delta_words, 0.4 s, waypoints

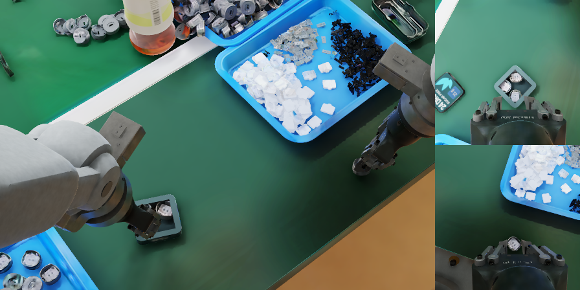R 220 920 544, -25 96 16, 56 0 83, 27. L -109 913 438, 16 95 25, 85 0 -53, 42. Camera 954, 0 85 53, 100 0 0

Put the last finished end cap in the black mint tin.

R left 151 up 23 near 49 tipaway 1 ccw 1 tipleft 1 close 7 L left 67 up 17 away 39 ccw 26 open 44
